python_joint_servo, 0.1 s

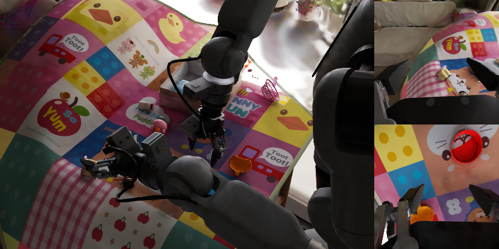R joints 37 75 -104 102 102 -36 10, 372 14 65, 6 17 -98, 95 -30 0, 81. L joints 76 -81 -31 -115 -7 24 5, 537 222 181, 95 -12 -28, -12 -99 1, 98. Camera -70 773 959, 41 -63 -66, -84 -54 0
right.servo_j([0.644, 1.307, -1.819, 1.786, 1.787, -0.624, 0.175])
right.gripper.move(0.081)
left.servo_j([1.330, -1.409, -0.541, -2.004, -0.118, 0.415, 0.086])
left.gripper.move(0.098)

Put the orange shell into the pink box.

right.servo_j([0.741, 1.285, -1.932, 1.896, 1.540, -0.551, -0.014])
right.gripper.move(0.082)
